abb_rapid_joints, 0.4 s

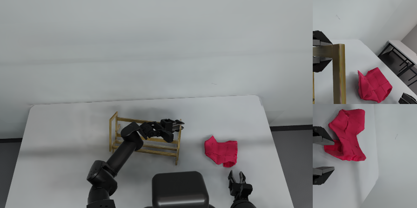R joints 49 -39 13 -97 -35 -32 -24, 243 -383 74, 92 -16 -36, -18 -98 0, 44. L joints -36 18 -51 -66 -19 -24 -32, 501 -87 191, 25 -89 -39, -69 12 -72, 20. Camera 33 54 1348, 47 -1 -88, -4 -100 -1
T_ROB_R: MoveAbsJ [48.8,-39.3,13.1,-97.4,-34.6,-32.1,-23.8], vmax, fine, tool0;
T_ROB_R: g_MoveTo 44.3;
T_ROB_L: MoveAbsJ [-35.9,17.8,-51.5,-66.2,-19.2,-24.3,-32.3], vmax, fine, tool0;
T_ROB_L: g_MoveTo 19.6;

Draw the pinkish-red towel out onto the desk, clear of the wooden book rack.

T_ROB_R: MoveAbsJ [51.2,-40.2,12.5,-99.6,-34.3,-32.4,-24.8], vmax, fine, tool0;
T_ROB_R: g_MoveTo 45.3;
T_ROB_L: MoveAbsJ [-37.2,18.8,-54.3,-66.4,-17.7,-23.6,-31.2], vmax, fine, tool0;
T_ROB_L: g_MoveTo 0.0;
